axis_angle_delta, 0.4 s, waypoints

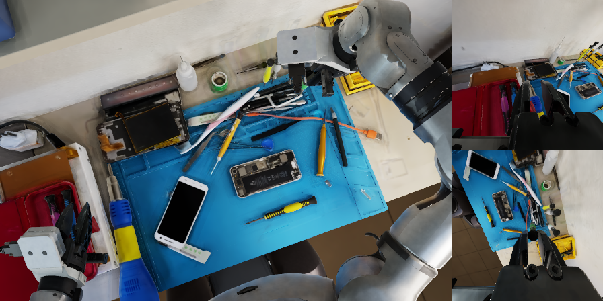R 309 -197 193, 5 28 -96, 96 -28 -3, 15. L 234 193 163, 83 -34 -44, -33 -94 12, 18. Camera 131 -5 867, 16 -6 -99, -32 -95 0

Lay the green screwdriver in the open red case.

right position: -2.8 6.6 0.9; rotation: 0.85 -0.09 0.52 18.6; gripper: 0.0
left position: -1.3 -7.4 0.9; rotation: 0.01 -0.77 -0.64 27.1; gripper: 1.7
